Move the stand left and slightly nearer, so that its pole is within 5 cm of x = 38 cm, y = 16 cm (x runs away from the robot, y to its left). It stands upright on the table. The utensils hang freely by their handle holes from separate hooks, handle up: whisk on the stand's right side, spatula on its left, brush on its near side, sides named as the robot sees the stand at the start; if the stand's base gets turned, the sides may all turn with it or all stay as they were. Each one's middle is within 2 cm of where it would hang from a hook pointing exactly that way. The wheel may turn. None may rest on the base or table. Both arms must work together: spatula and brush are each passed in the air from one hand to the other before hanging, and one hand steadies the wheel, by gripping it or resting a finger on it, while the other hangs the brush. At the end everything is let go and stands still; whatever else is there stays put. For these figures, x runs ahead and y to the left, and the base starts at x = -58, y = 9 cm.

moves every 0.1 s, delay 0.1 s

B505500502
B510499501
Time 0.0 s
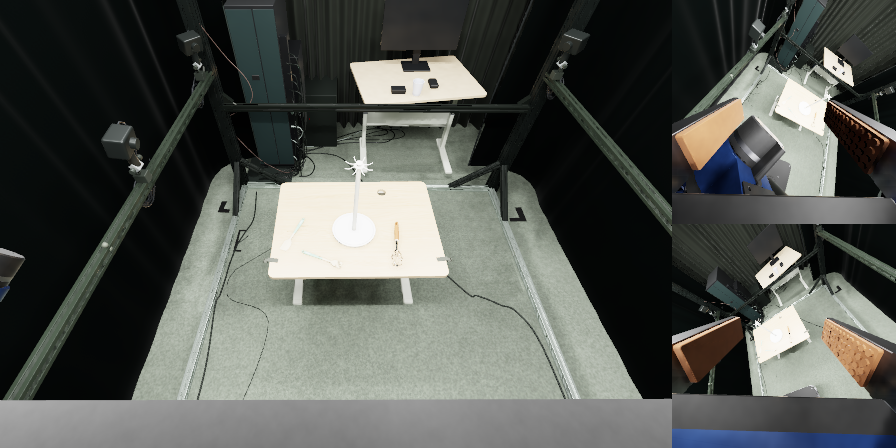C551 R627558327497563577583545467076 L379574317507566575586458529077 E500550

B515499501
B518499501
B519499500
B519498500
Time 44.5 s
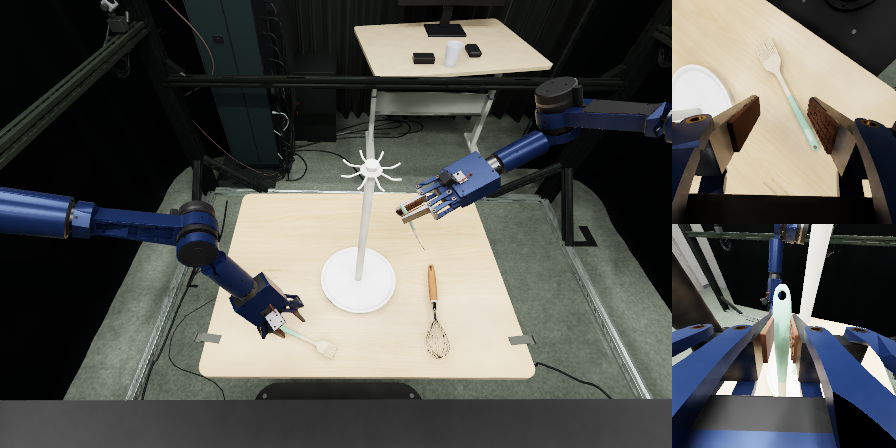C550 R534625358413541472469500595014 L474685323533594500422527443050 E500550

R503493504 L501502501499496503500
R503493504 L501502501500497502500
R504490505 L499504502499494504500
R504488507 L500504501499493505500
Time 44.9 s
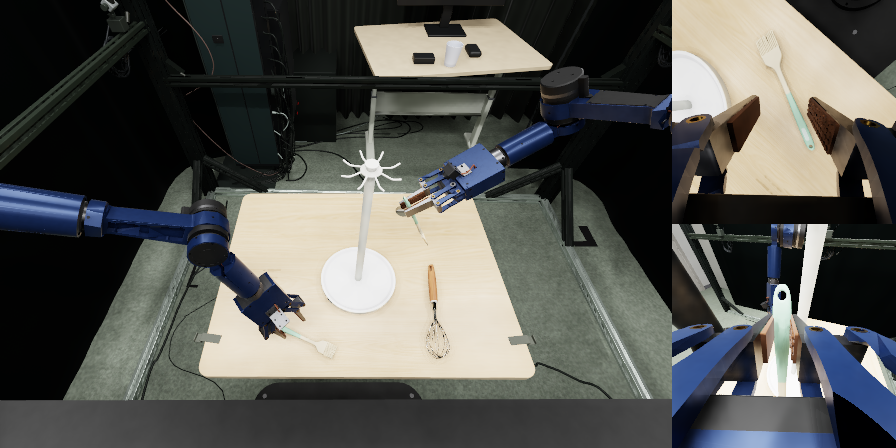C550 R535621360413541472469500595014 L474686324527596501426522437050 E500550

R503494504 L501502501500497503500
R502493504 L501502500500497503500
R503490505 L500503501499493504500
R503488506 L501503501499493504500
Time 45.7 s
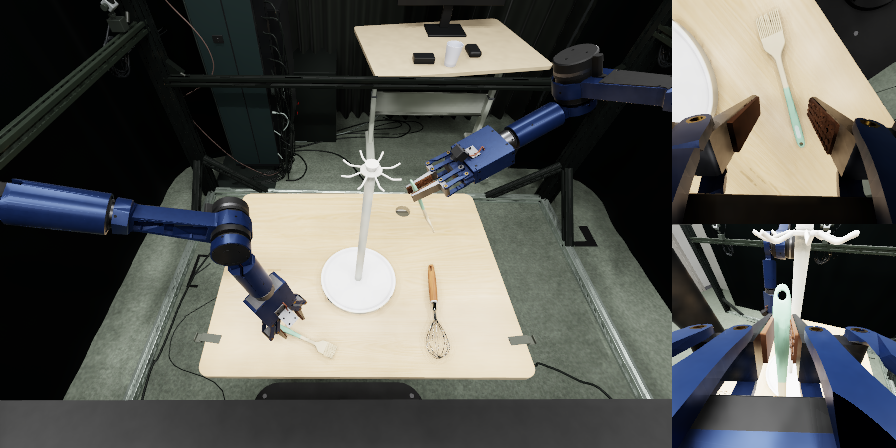C550 R538613364413541472469499595014 L473688325517599502435513425050 E500550

R501492503 L500503500499495503500
R501493503 L500502501500496503500
R500493503 L501502501500496502500
R499492503 L501502500499496502500
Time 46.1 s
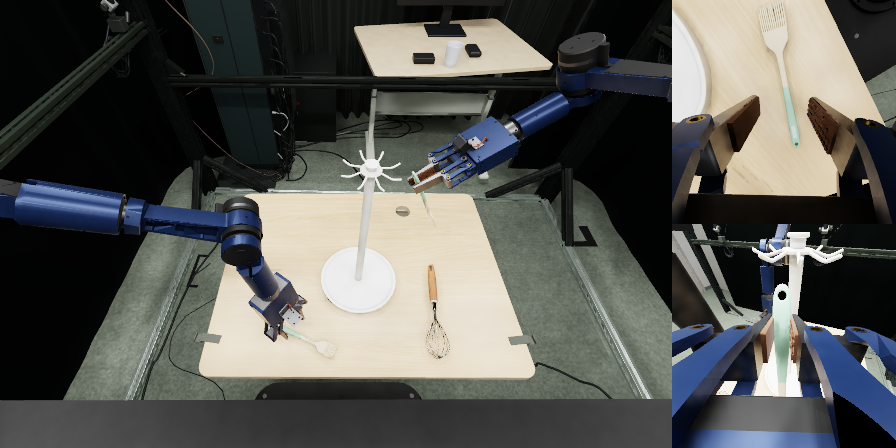C550 R538610365413541472469499595014 L473689325513599503440510421050 E500550

R500493503 L500502500499496502500
R500494503 L500502501499496502500
R500495502 L500502501499497502500
R498496502 L500502500500498502500
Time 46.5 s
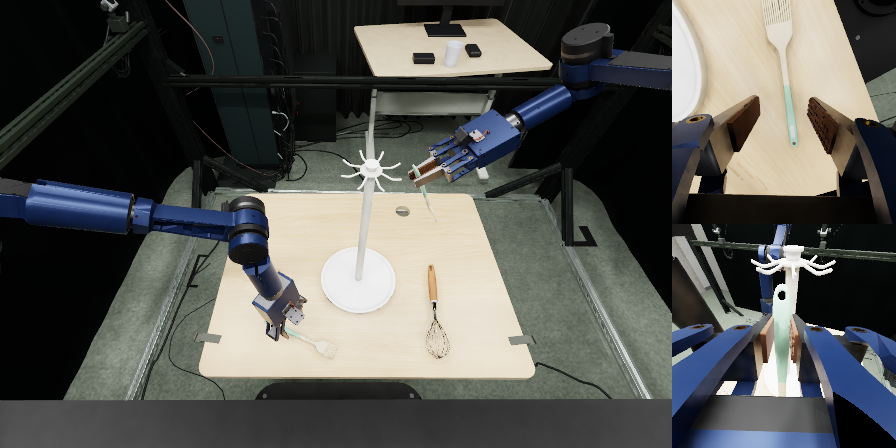C550 R538607366413541472469499595014 L473690326509600502444507417050 E500550

R497497501 L500502500500497501500
R497497501 L500501500499497501500
R498497501 L499501501
R498497501 L500501501500498501500
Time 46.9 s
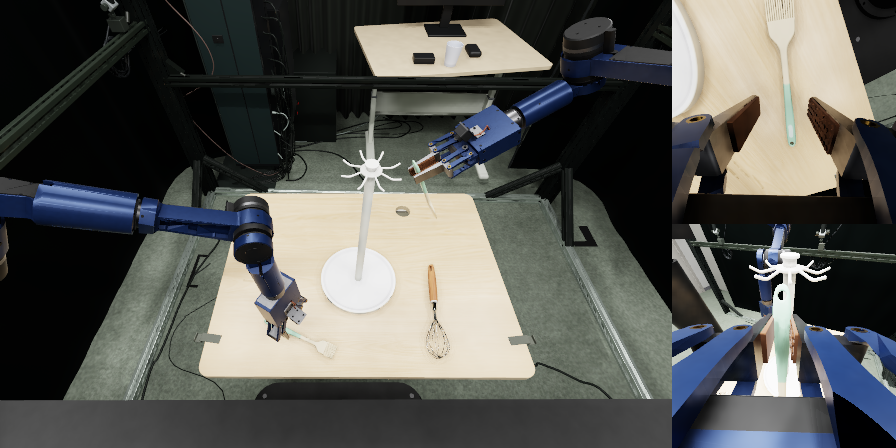C550 R537605367413541473470499595014 L473690326508600502447505416050 E500550

R498497500 L500501500500497501500
R498498500 L500501500
R498498501 L500502500500499501500
R499498501 L500502501500498502500
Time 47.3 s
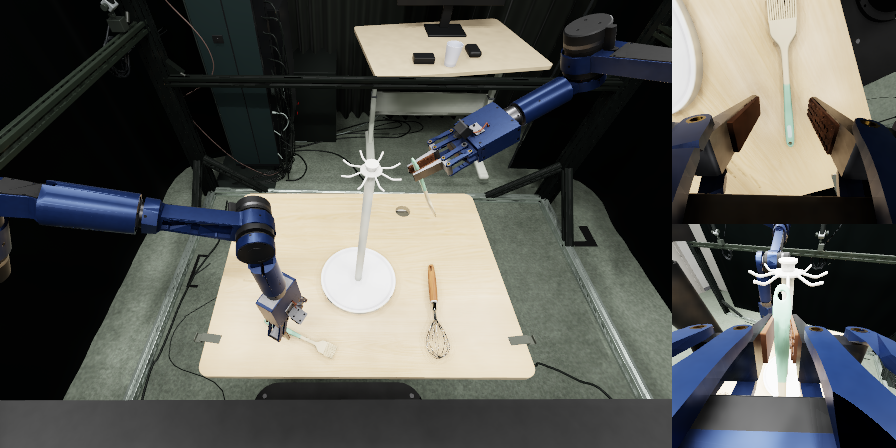C550 R537604367413541473470499595014 L473690325506600501449504414050 E500550

R499499500
R498499501 L500501500499499501500
R498499501
L500501501500498501500
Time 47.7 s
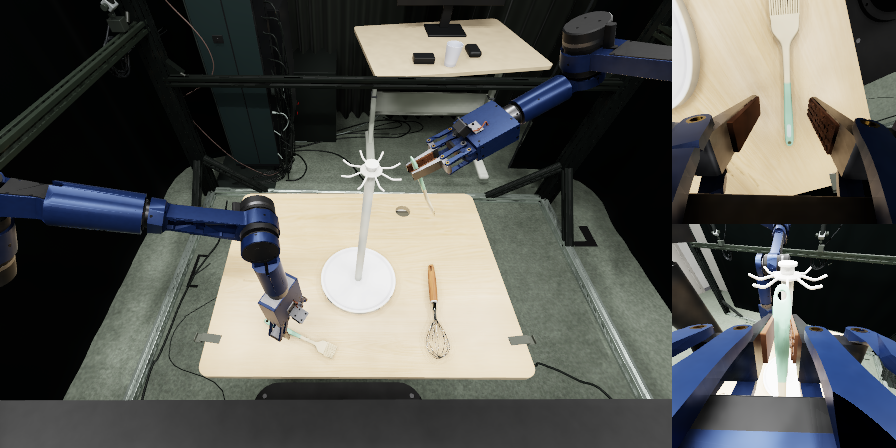C550 R536603367413541473470499595014 L473691326504600501451503413050 E500550

R499501500 L499501501500496502500
R498502500 L499502500499496502500
R498502500 L499502500499496502500
R498502501 L499502500499495502500
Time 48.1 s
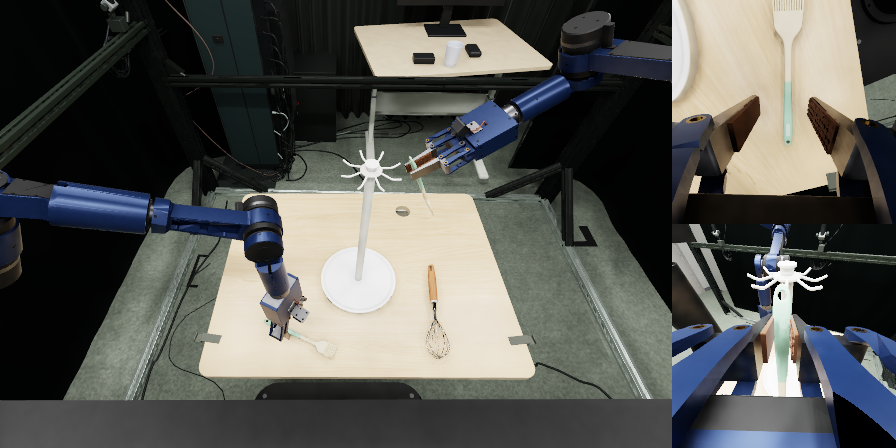C550 R535604367413541472469499595014 L472691326502600501456502410050 E500550

R498502501 L500502501499496502500
R499502500
hold
hold
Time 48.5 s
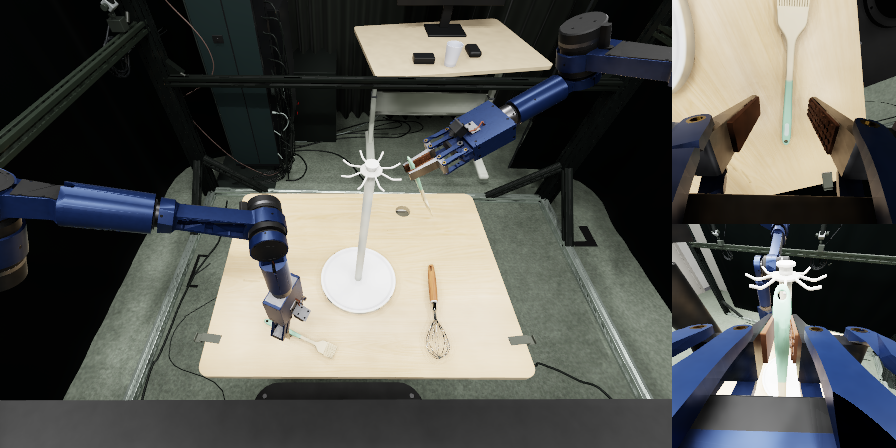C550 R535604367413541472469499595014 L472691326500600500458501409050 E500550

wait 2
R497501499
R495500498
R495500498
R496501499
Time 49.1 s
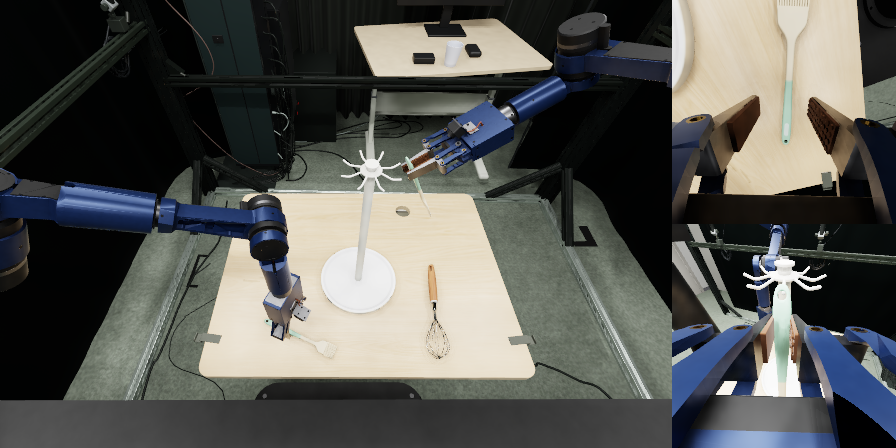C550 R534604367413541473470499595014 L472691326500600500459500409050 E500550

R496501499
R497500498
R498501499
R498502501
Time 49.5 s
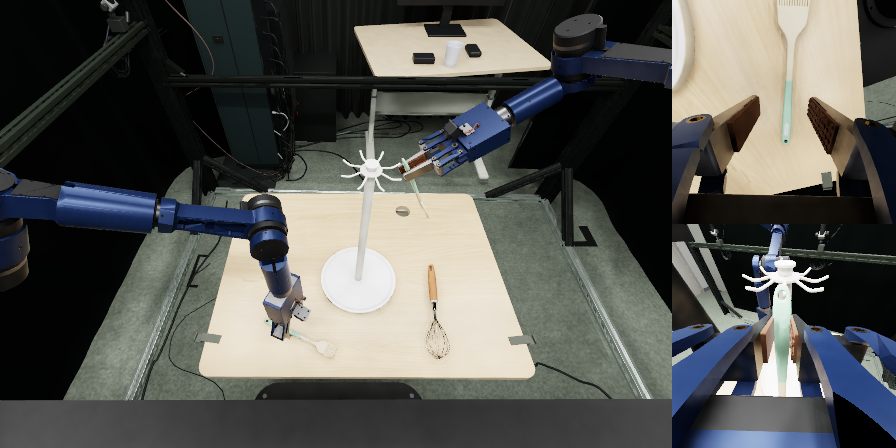C550 R532604367413541473470499595014 L472691326500600500459500409050 E500550

R498503501
R498503500
R498502500
R498502500
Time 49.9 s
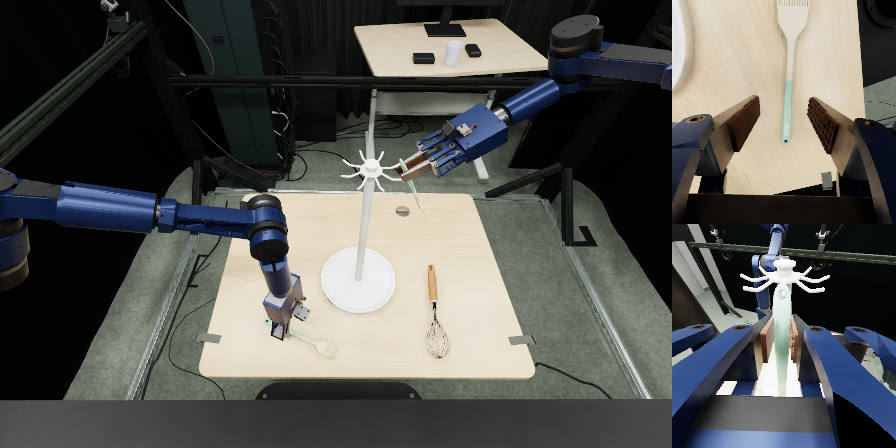C550 R531605367413541472470499595014 L472691326500600500459500409050 E500550

R498502500
R498501499
R498501499
R498502499
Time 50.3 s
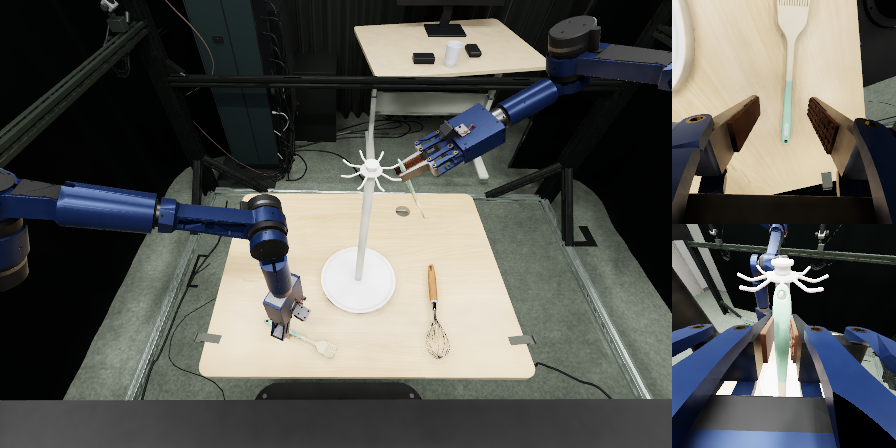C550 R530605367413541473470499595014 L472691326500600500459500409050 E500550

R498502499
R498502499
R498502500
R498501500
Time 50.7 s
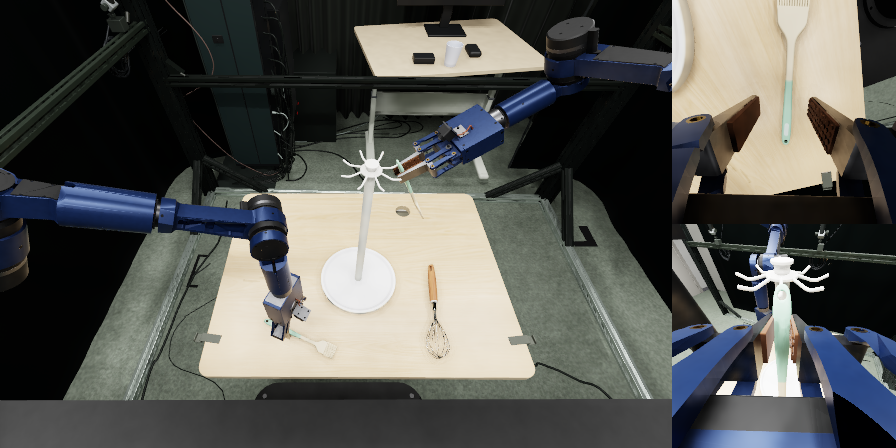C550 R530605367413541473470499595014 L472691326500600500459500409050 E500550

hold
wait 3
R497502497497500506490
R494503495494501512490
R492506496494501514490
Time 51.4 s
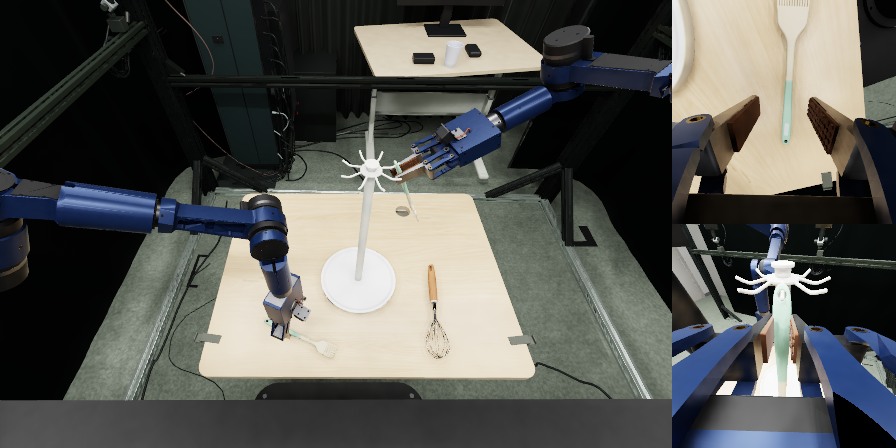C550 R528606366410532472470501596014 L472691326500600500459500409050 E500550

R492505497494500515490
R492504497494500516490
R492504497494500516490
R495504498497500509522
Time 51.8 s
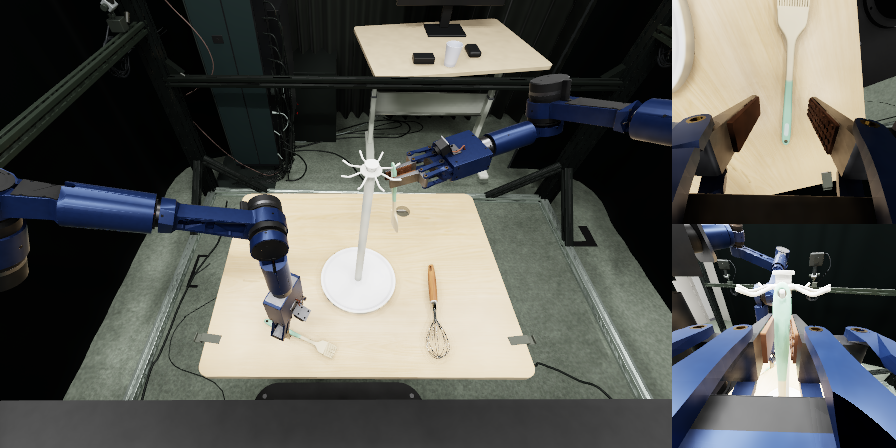C550 R525606365405507470470501595014 L472691326500600500459500409050 E500550

R497503499499500502522
R500501500500500500520
R500501500500500500505
hold
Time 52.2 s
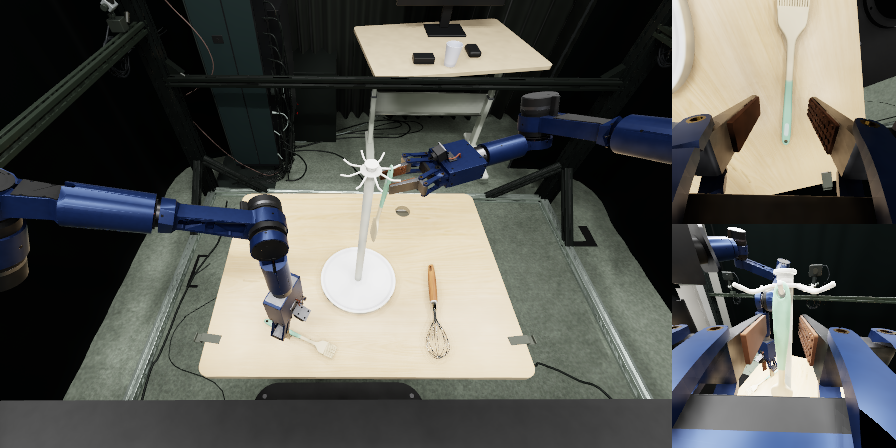C550 R524607364405505470470501595034 L472691326500600500459500409050 E500550

hold
hold
R505497502
R510494503
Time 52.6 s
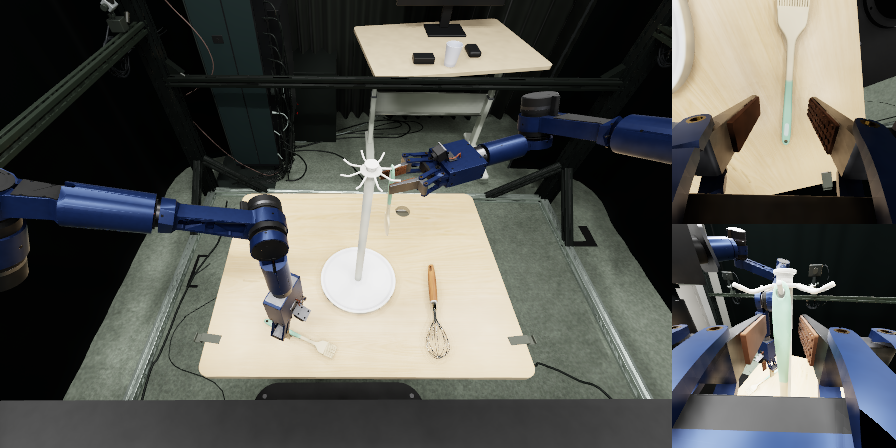C550 R524607364405505469469501595034 L472691326500600500459500409050 E500550

R511493504
R511493504
R512493504
R512494504
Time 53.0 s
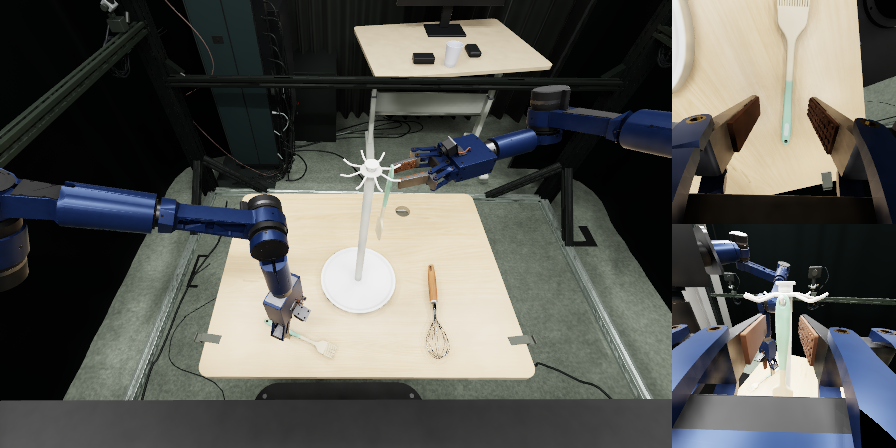C550 R529604365405505469469501595034 L472691326500600500459500409050 E500550

R512494504
R508495504
R503498502
hold
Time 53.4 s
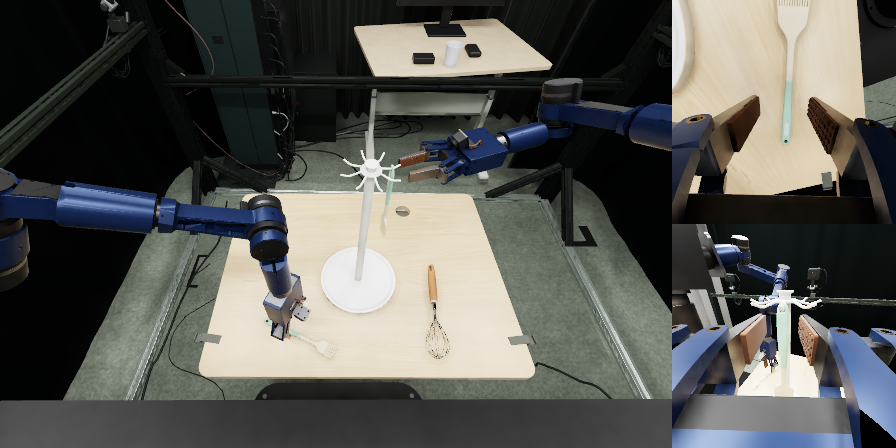C550 R533602367405505470470501595034 L472691326500600500459500409050 E500550

hold
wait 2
L500505497500500500480
L501509496500500500480
L501511496499501500488
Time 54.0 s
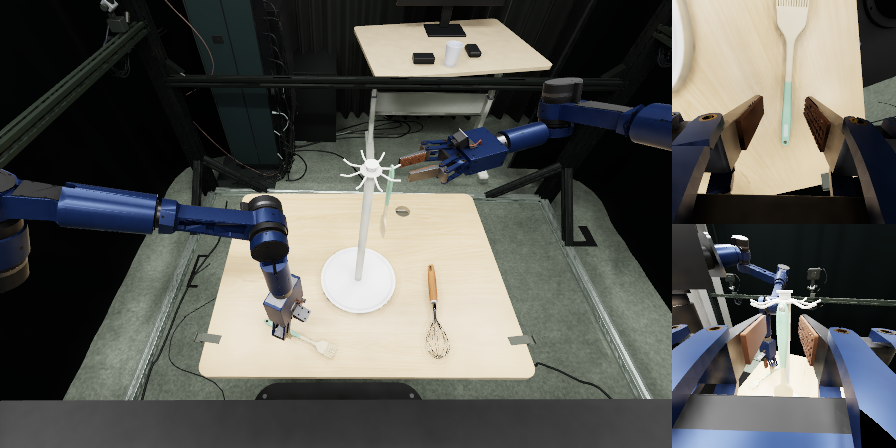C550 R533602367405505470470501595034 L473693326500600500459500409028 E500550

L501511497
L501512498
L501512499
L500510499
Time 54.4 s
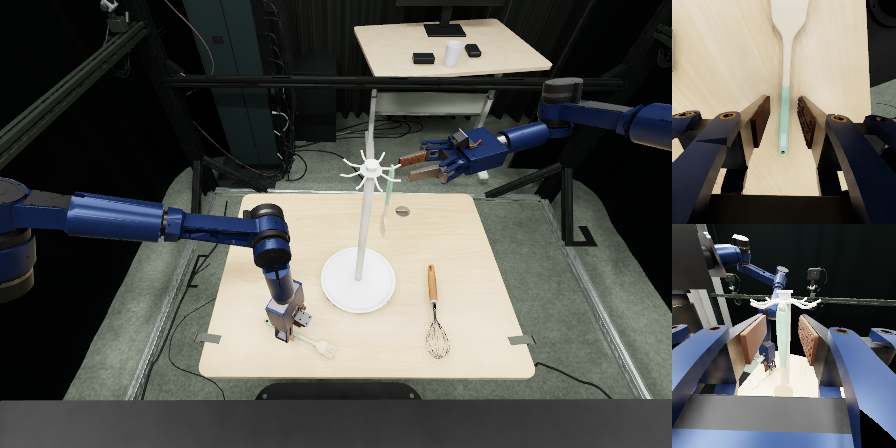C550 R533602367405505470470501595034 L473697325500600499459499409029 E500550

L500508499
L500506499
L500505500
L500503500500500500471
